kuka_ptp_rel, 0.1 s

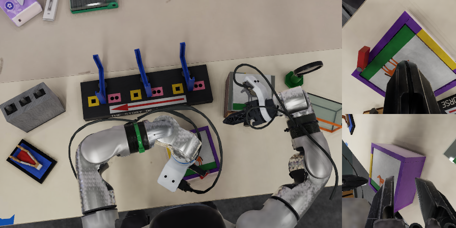R joints -66 -64 46 29 55 80 72, 282 -157 107, -2 79 -61, 26 -58 -77, 23. L joints -94 25 -78 1 7 -48 -76, 186 -33 94, -11 -5 -99, 61 79 -10, 0. Camera 70 17 958, 28 -3 -96, -11 -99 0

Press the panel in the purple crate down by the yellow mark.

R: PTP_REL {A1 0.00, A2 0.78, A3 0.37, A4 0.46, A5 0.13, A6 0.59, A7 0.46}
R: GRIP(23.2)
L: PTP_REL {A1 -0.61, A2 -0.35, A3 -0.72, A4 0.58, A5 0.61, A6 -1.55, A7 0.69}
